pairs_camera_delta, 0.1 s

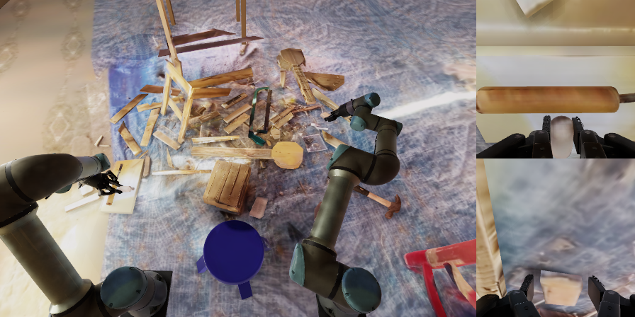R 550 -254 1523, -37 11 92, -73 58 -37, 64. L -587 151 1252, 60 44 67, 0 -83 56, 26. Camera 1152, -3 -56 -83

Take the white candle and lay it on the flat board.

R: position x=+0 y=+0 z=+0 grip=-40 | L: position x=+0 y=+1 z=+2 rotation rx=+0.0 ry=+0.0 rz=+0.0 grip=-26
